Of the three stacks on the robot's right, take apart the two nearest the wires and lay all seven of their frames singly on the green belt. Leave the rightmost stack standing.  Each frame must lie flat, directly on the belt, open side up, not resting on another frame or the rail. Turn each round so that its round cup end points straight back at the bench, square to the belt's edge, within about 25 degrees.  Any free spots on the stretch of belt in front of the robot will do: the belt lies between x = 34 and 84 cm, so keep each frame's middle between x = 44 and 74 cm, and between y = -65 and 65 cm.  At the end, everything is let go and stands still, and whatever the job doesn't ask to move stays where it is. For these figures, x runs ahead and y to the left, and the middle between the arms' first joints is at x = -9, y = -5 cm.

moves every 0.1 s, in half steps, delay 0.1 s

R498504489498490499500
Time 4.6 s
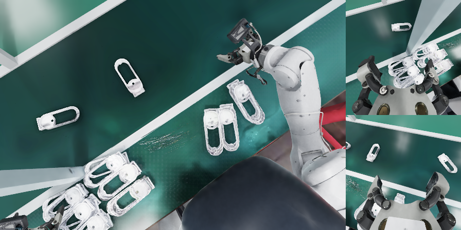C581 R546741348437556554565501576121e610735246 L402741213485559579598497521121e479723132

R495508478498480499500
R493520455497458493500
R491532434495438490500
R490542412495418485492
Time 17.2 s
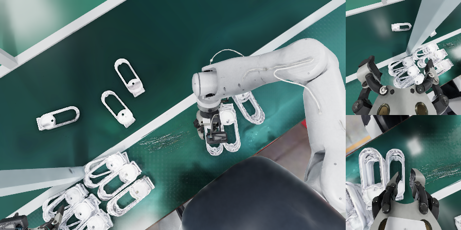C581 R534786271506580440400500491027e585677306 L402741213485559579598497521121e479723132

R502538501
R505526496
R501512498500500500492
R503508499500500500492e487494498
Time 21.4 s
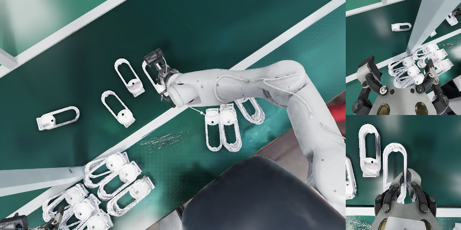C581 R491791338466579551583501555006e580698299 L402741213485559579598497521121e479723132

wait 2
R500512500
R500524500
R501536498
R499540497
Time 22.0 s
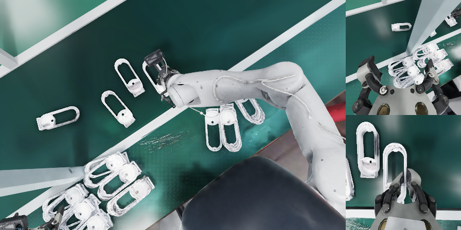C581 R491794338465579551583501556006e579700298 L402741213485559579598497521121e479723132

R499532497
R501520498
R500508500500500500514
R500504500500500500513
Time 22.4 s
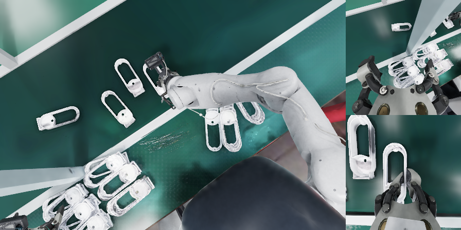C581 R491799338465579551583501556006e577702296 L402741213485559579598497521121e479723132

R498502499500498500510
hold
hold
hold
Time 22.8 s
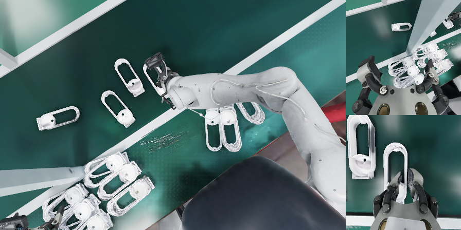C581 R491799337465579551583501556017e577702296 L402741213485559579598497521121e479723132

hold
R501486498
R502474497500496500500
R511444483500476500500
R526422471498458499500
R545418453498434496500
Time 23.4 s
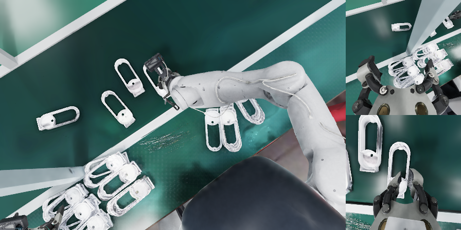C581 R492793333460580545575501566017e582697300 L402741213485559579598497521121e479723132

R557424442499416494500
R572454430498404492500
R575474429498400492500e580452502
R577492426502400489506e559474498
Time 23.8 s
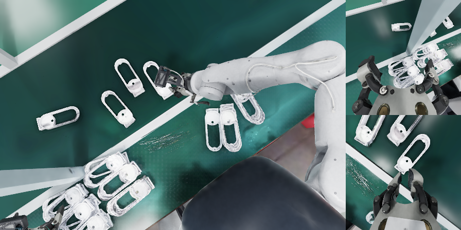C581 R501781318444582511520501598017e598680306 L402741213485559579598497521121e479723132

R573496426503400492506
R569498421503398492506
R568498425505398492500
R565498423507396493500e488494504
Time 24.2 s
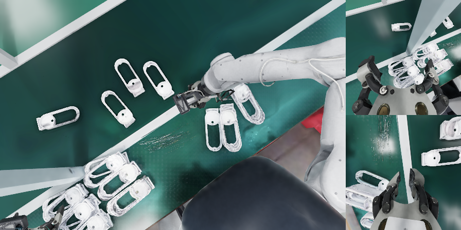C581 R516781300456586472447500585023e604676306 L402741213485559579598497521121e479723132

R562496419506396494500e479498503
R555500419504404498500
R555504419507408497500
R543506437506428499500
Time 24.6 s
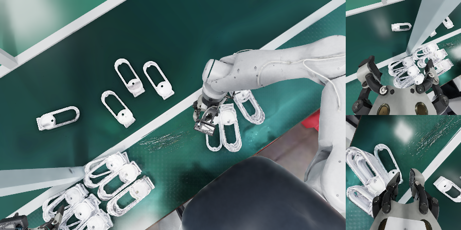C581 R530781285487589456404500527024e599674307 L402741213485559579598497521121e479723132

R530508450501448498500e447472504
R516508475501472498500e453468503
R509504489501486498500
hold
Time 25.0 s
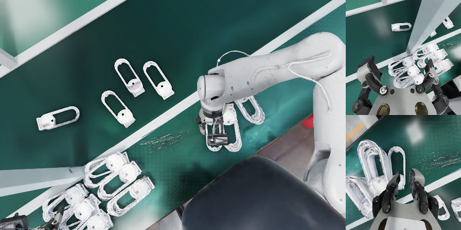C581 R535783277502590456400500496024e592670307 L402741213485559579598497521121e479723132

hold
hold
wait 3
R500502500504500501500
R499504502510502499500
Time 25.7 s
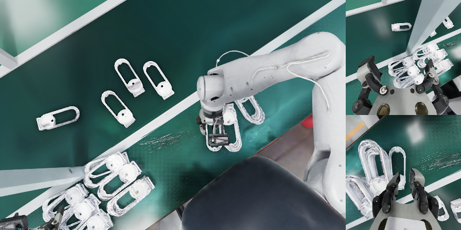C581 R535783276503590457400500495024e590670307 L402741213485559579598497521121e479723132

R498516499507502500500
R498530499504502501500e469496499
R500542500e461502498
R504546505
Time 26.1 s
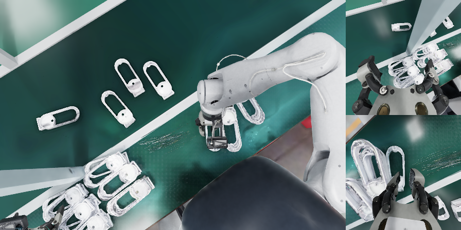C581 R535787276501591460400500496024e588670307 L402741213485559579598497521121e479723132

R503548502
R506550499
R503538499
R503526499
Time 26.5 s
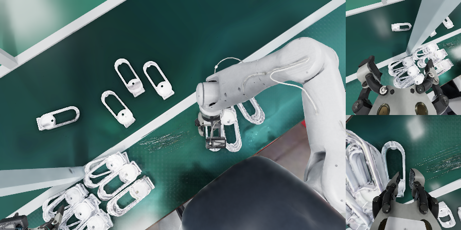C581 R535796277502592460400500496024e584674307 L402741213485559579598497521121e479723132

R501514498500500500492e485500497
R503508499500500500492e485494497
R501502503503498499486
R499502504503500499488
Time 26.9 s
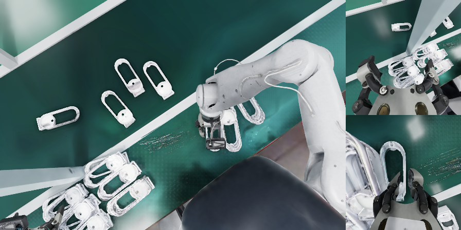C581 R535798276502592460400500496016e581675306 L402741213485559579598497521121e479723132

R499502502503500499490
R502502501500500500494
R502500501500500500495
R502500501500500500495
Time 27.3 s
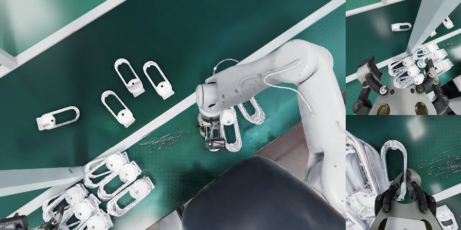C581 R535798276502592460400500495005e581674306 L402741213485559579598497521121e479723132

R502488501500500500495
R502476501
R499446502
R497422501
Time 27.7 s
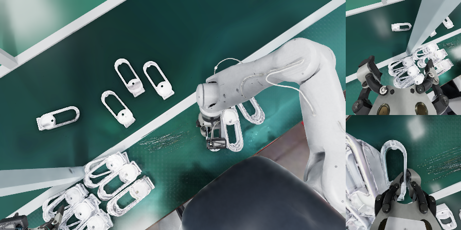C581 R536795276503592460400501495005e582672307 L402741213485559579598497521121e479723132

R490412512502510501495
R486414522502520501495
R479440546501544503495
R472464565501564503495e546474499
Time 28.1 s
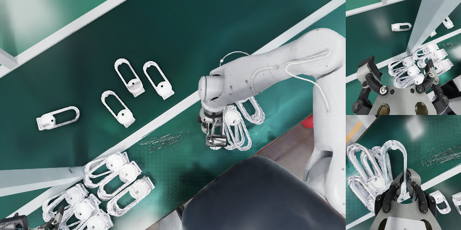C581 R534780279499592460400501507005e589663307 L402741213485559579598497521121e479723132

R467484591502586501495e547492497
R463494607503600499495
R463498612502606501495
R465500608501606503495
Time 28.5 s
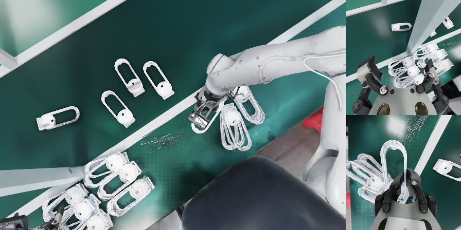C581 R527776297475592470424501565005e598662307 L402741213485559579598497521121e479723132

R463506607502606501495e531534496
R464510606500606500495e518544498
R462522602498606503495
R464534603499604502495
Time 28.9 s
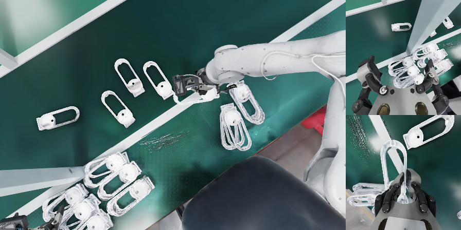C581 R519778320461592498493499600005e602668307 L402741213485559579598497521121e479723132

R464546599498602499495
R459550595499600502495e441582492
R463548579499584502495e439582487
R470546561498572503495
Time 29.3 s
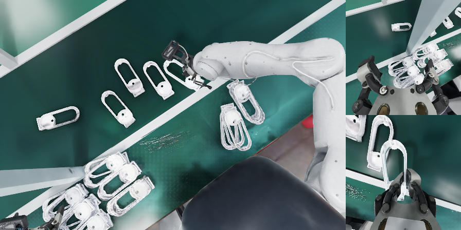C581 R513785341469592525562499578005e594679306 L402741213485559579598497521121e479723132

R477532540499546502495
R483518522500526500495
R491508511500512500495
R493502503
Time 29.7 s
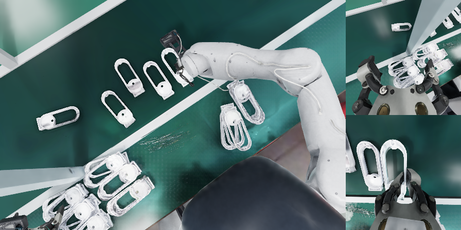C581 R510791349478592532583500556005e585688304 L402741213485559579598497521121e479723132

hold
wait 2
R497512501
R497524501
R500536500
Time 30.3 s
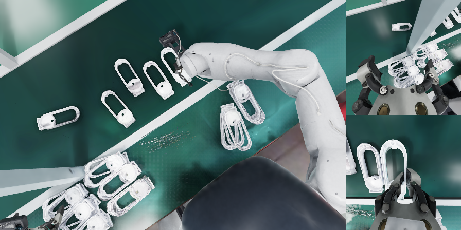C581 R510793349478592533583500555005e584689303 L402741213485559579598497521121e479723132

R500538500
R500530500
R498520499
R500510500502500501514
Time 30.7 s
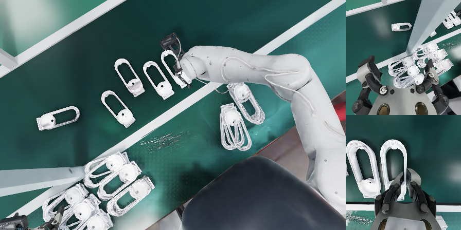C581 R510799349478592533583500555005e581693302 L402741213485559579598497521121e479723132

R500504500502500501513
R500502500500500500511
hold
hold
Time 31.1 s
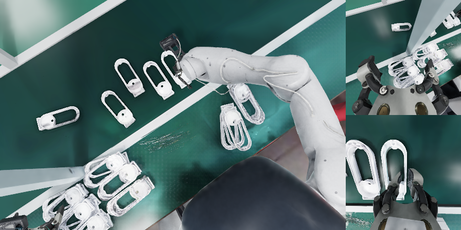C581 R509800349477592533583500555017e581693301 L402741213485559579598497521121e479723132

hold
hold
R505488492500488500500
R511474483500478500500
R529444466502456501500
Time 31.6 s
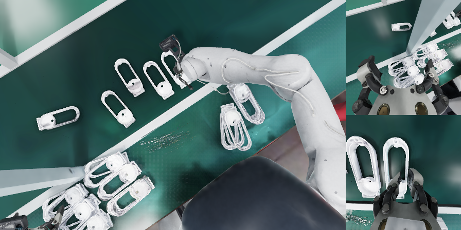C581 R510799347476592531580501560017e584691302 L402741213485559579598497521121e479723132

R541420452503436502500
R560406434503414502514
R569402423503400502514
R575418418502396504523e617446486
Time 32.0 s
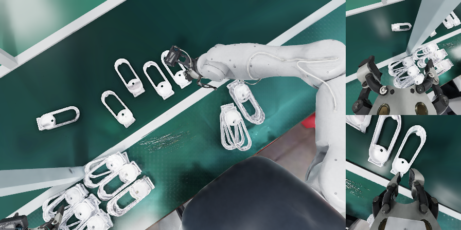C581 R517784334461591515537501593026e600679306 L402741213485559579598497521121e479723132

R573434421502396504516e599470476
R572464418499398504524
R566482417499398504516
R570496414498396503524
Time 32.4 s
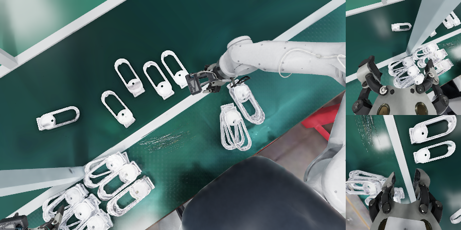C581 R530773316460590482460500592053e617671303 L402741213485559579598497521121e479723132

R567498412496394502516
R566502414497396501524
R566504407494392501516
R564510410494398498514
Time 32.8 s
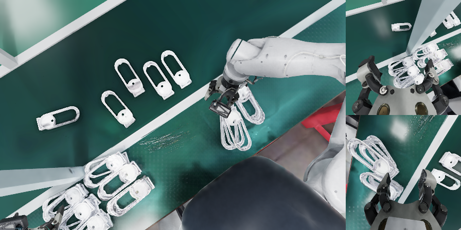C581 R543773299480589459409499542081e617671303 L402741213485559579598497521121e479723132

R564512417495404497506
R543508442497434498500
R524504468498464499500
R509502489500484500500e474476507
